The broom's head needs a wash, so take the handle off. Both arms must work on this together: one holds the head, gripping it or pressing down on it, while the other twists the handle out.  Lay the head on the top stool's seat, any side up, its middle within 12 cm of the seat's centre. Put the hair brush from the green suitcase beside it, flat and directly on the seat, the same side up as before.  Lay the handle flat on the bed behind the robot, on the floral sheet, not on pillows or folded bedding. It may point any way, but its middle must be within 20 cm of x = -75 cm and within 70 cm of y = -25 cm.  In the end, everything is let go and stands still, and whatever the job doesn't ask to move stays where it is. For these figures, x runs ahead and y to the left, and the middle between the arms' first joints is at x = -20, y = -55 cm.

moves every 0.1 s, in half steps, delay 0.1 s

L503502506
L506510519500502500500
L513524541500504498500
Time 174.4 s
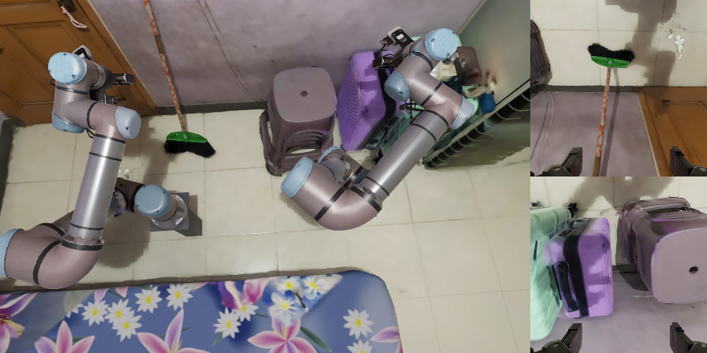C572 R605736428495589545400496496088 L373734412495588547400499493088

L522542568500508498500
L527564596500510496500
L533586619500514496500
L535610639499516494500
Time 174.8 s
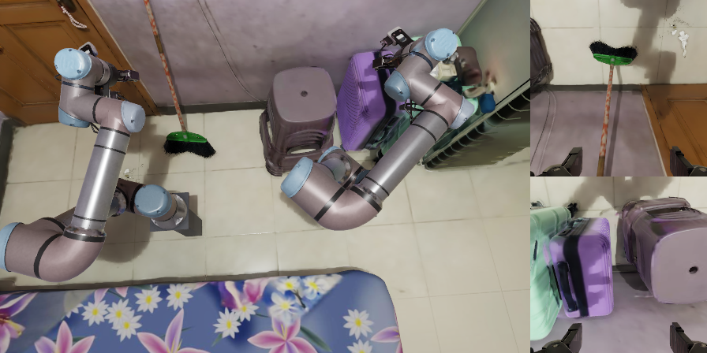C572 R605736428495589545400496496088 L376741423498588547400500497088

L535634651499518494500
L533658657499520494500
L527680658501522492500
L522702650501524492500
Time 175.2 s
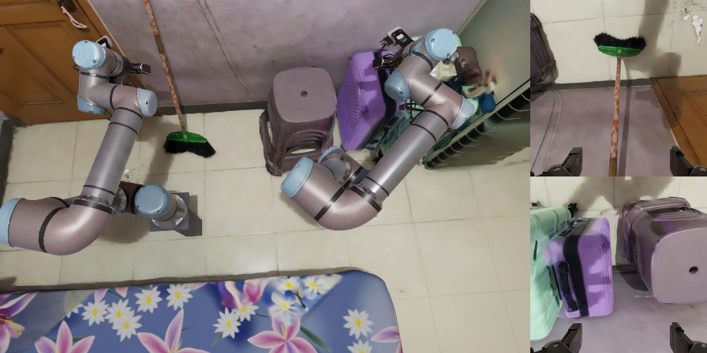C572 R605736428495589545400496496088 L379756439504588547400502504088

L515718639503524492500
L507732622505526491500
L503682586503520494500
L497686569505520493500
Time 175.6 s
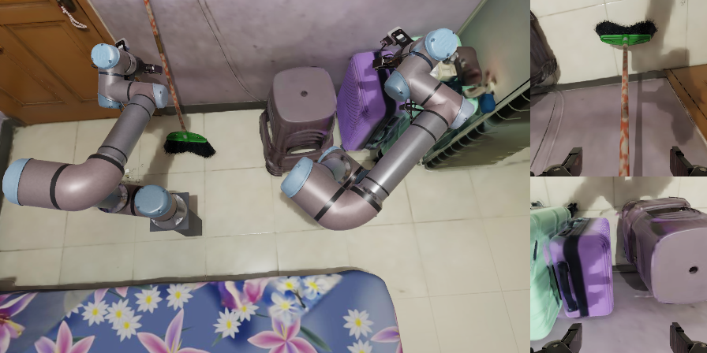C572 R605736428495589545400496496088 L381782456512588547401506514088

L493690551505520493500
L490706539507522493500
L486714524509524493500
L485714506510524495500
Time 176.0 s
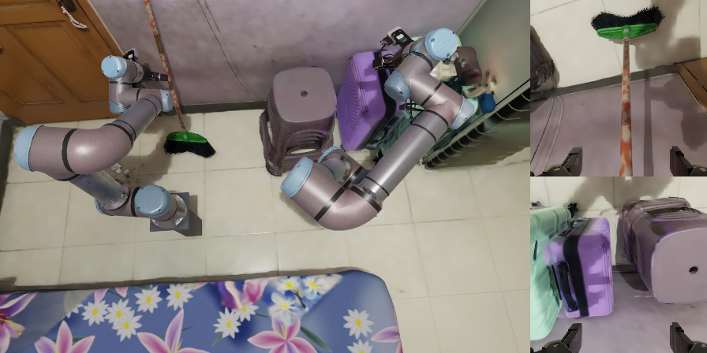C572 R605736428495589545400496496088 L381804462518586548403508522088

L485702490510524495500
L485686475510522495500
L486664465510520495500
L490642461510516495500
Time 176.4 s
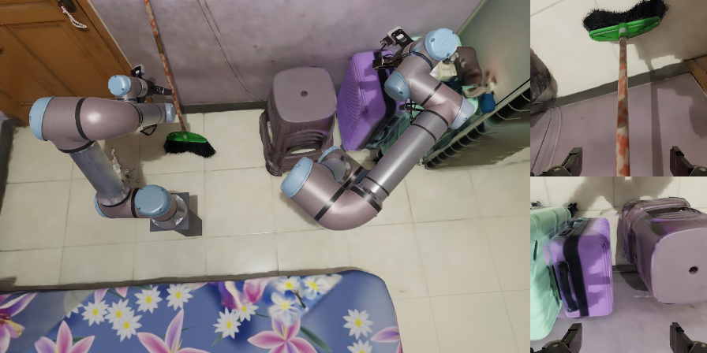C572 R605736428495589545400496496088 L379828461525584549406509532088

L492616461508514497500
L494592464506512497500
L495564472504508498500
L496540480504506498500
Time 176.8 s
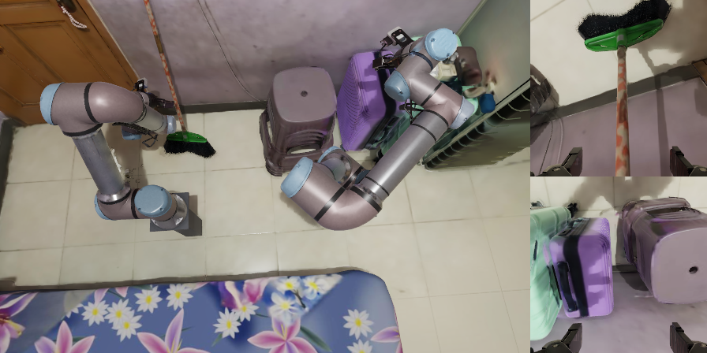C572 R605736428495589545400496496088 L378842457529582550408509538088

L499524488
L499512494
L500506496
hold
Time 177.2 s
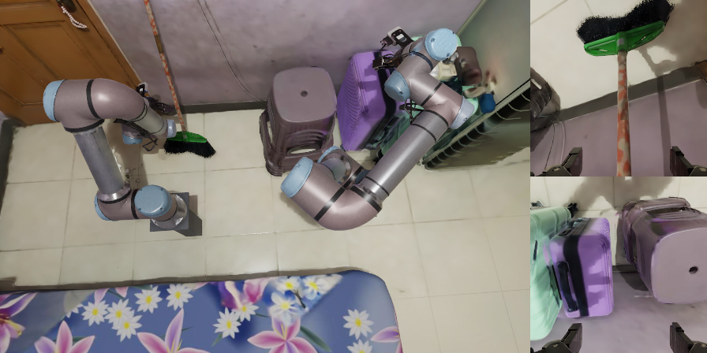C572 R605736428495589545400496496088 L378844455530581550408509539088

hold
hold
hold
L505508508504498500478
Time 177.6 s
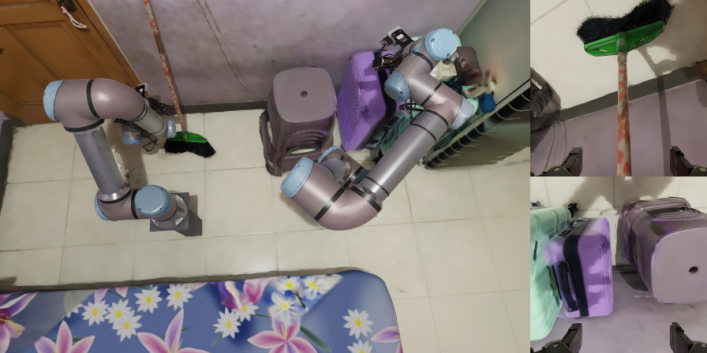C572 R605736428495589545400496496088 L378844455530581550408509539088

L510516517508498497478
L513524525511498495478
L515528531513498495490
L518530532515498492494
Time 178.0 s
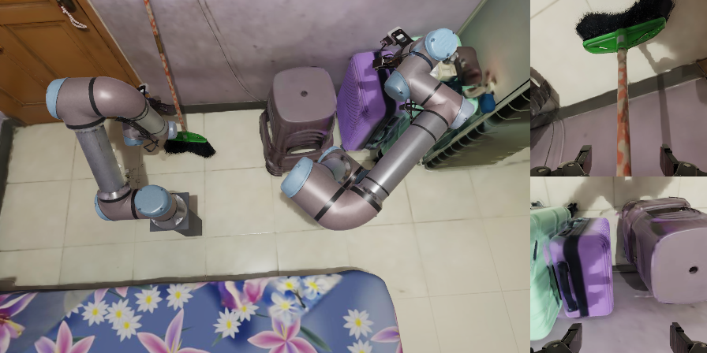C572 R605736428495589545400496496088 L378847457531579553408509539065

L520532534517498492500
L517526528513498495500
L517528528513498495489
L517528530513500495489
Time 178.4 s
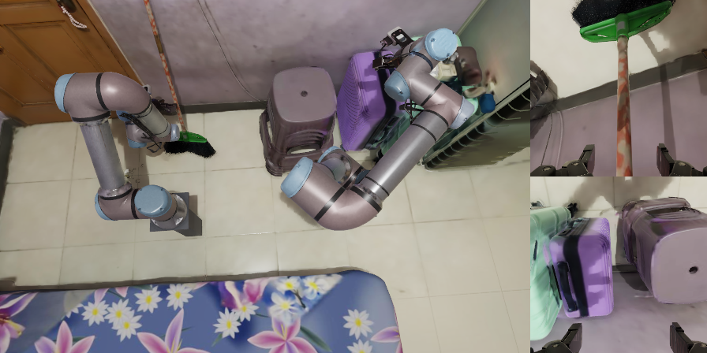C572 R605736428495589545400496496088 L380850460532575558408509539065

L518530532513500495489
L518530534513500495490
L518530532513498495500
L518530532510498495500
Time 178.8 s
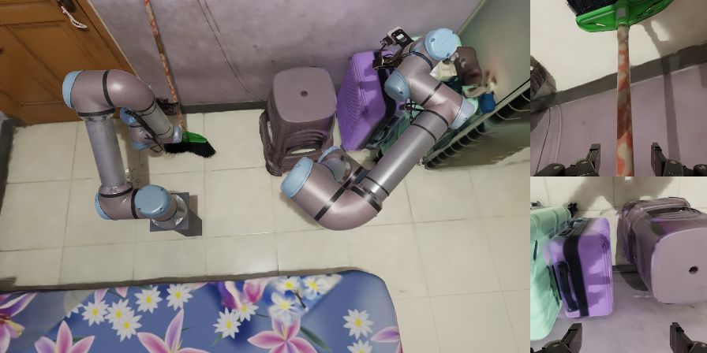C572 R605736428495589545400496496088 L382854464534571562408509539054

L518532532508498497500
L517528528
L515526527
L513524525
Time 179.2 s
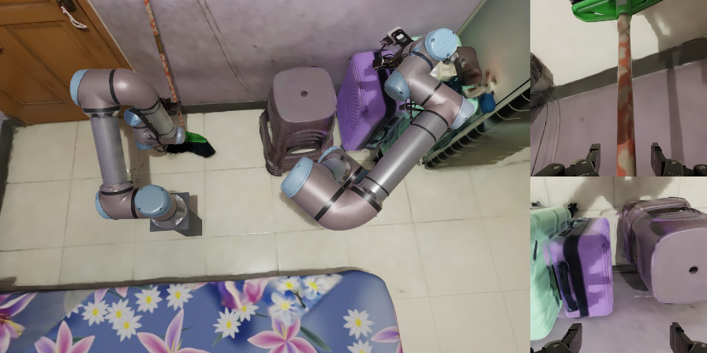C572 R605736428495589545400496496088 L384858468534568565408509539054

L513520523
L510520521
L508514515500500500460
L505510511500500500460
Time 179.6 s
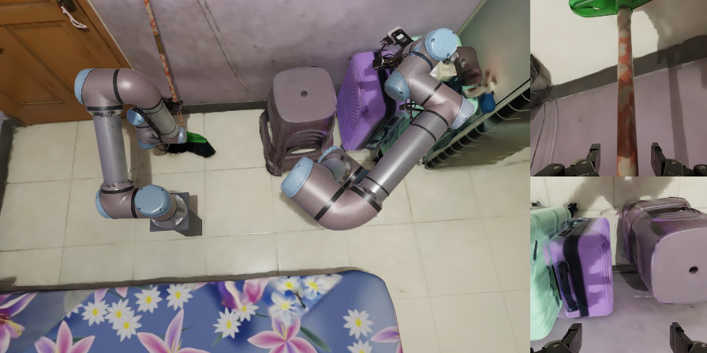C572 R605736428495589545400496496088 L386860470534568565408509539054

L505504506500500500460
L502502504
L502500502500500500462
L502500502500500500478
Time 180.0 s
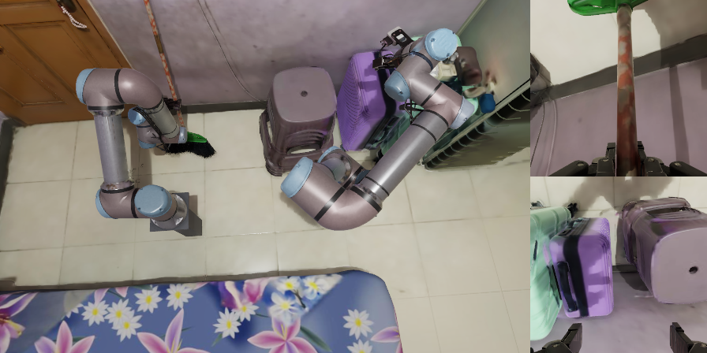C572 R605736428495589545400496496088 L386860470534568565408509539021

L500500502500500500479
L500500502500500500479
L500500502500500500479
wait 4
L501492492
L502484484
L501474476
L503468470
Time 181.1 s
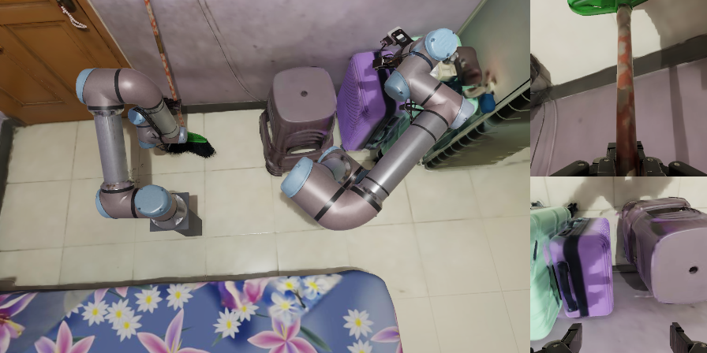C572 R605736428495589545400496496087 L386860469534568565408509539021

L502462468
L502460466
L502460466
L501468474
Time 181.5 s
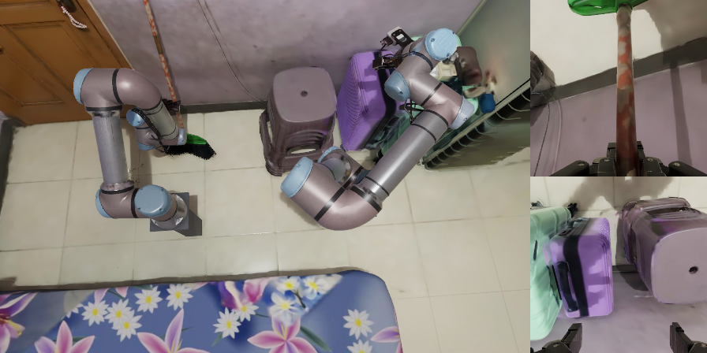C572 R605736428495589545400496496087 L386855465534568565408509539021

L500476482
L501484490
L500490496
L500492498
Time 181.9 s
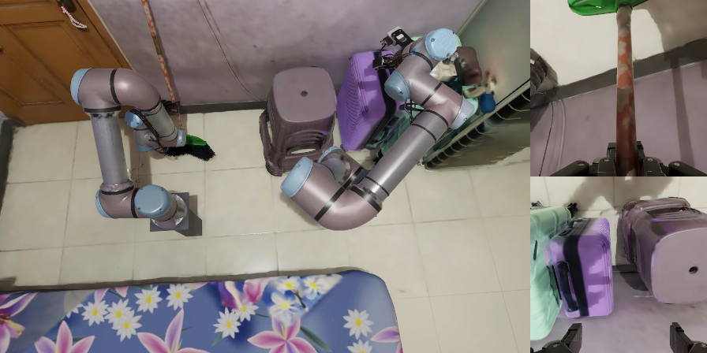C572 R605736428495589545400496496087 L386853463534568565408509539021

L500496500
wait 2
L501492506
L503472512502496496490
L508442521501492494490
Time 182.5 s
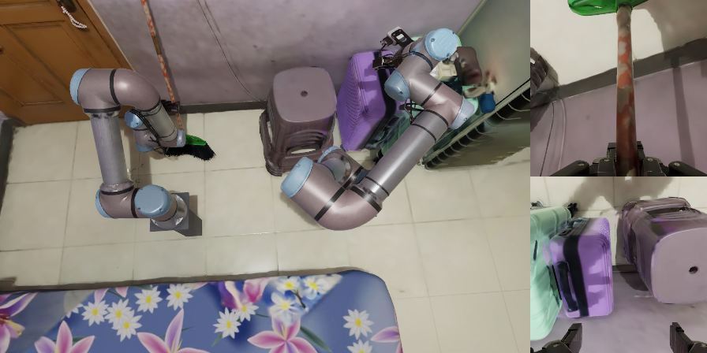C572 R605736428495589545400496496087 L387852463534568565408509539021

L513404529501486488490
L518362536502482484490
L524322538504476479490
L528286533505472473490
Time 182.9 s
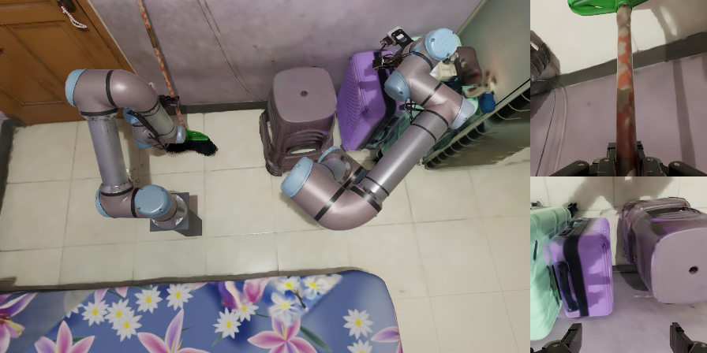C572 R605736428495589545400496496087 L388840467534566567407514533021

L533256523507468469490
L535232508508464465490
L528290499505472471490
L526280483506472467490
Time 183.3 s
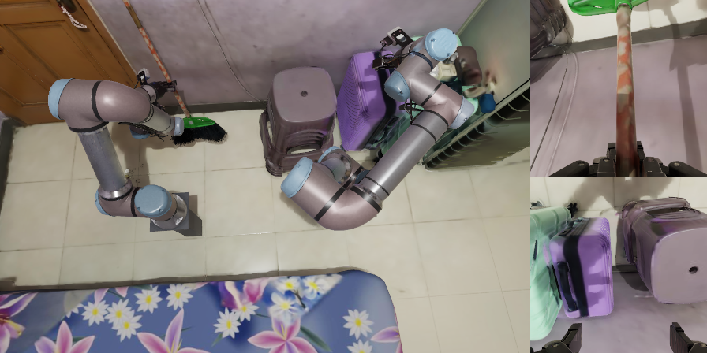C572 R605736428495589545400496496087 L392811470532560574405525521021

L526272465506470463490
L526250445507468457490
L521300451506474465490
L517296434506474463490
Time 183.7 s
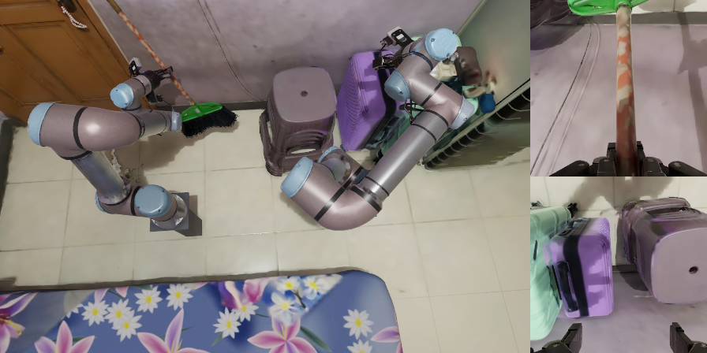C572 R605736428495589545400496496087 L395784465531553579408539510021

L513298418508474459490
L509290398507472455490
L503290383509472451490
L498304373508474449490
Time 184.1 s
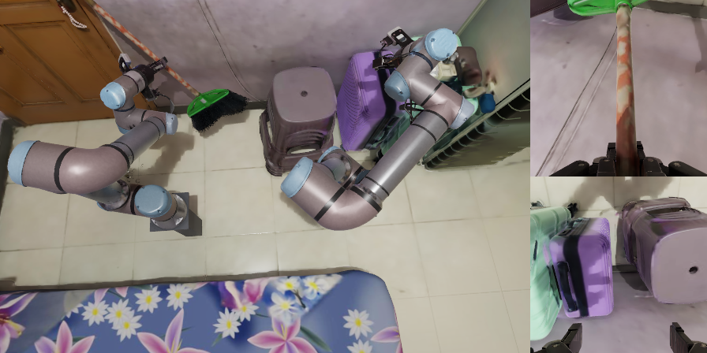C572 R605736428495589545400496496087 L397759456530545584415553502021

L494326374507476451490
L491354380507480455490
L488382393506484461490
L488410411504488467490
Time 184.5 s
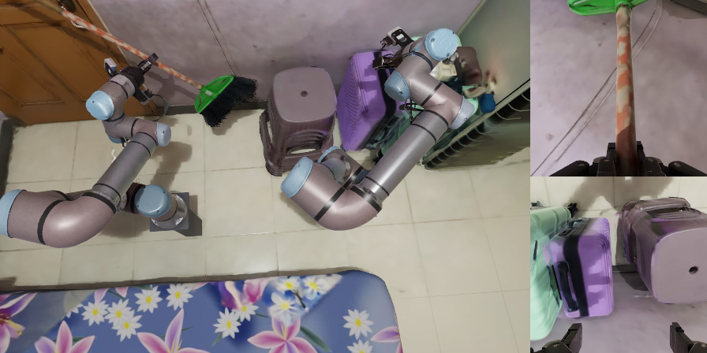C572 R605736428495589545400496496087 L396739441530536588428569497021

L491438435503490475490
L493462458502494486490
L497478476501496492490
L499490488
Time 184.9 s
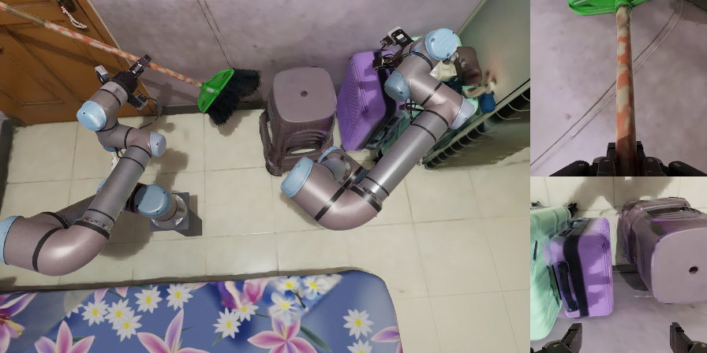C572 R605736428495589545400496496087 L395731433530532590435576495021

L500494496
hold
hold
hold
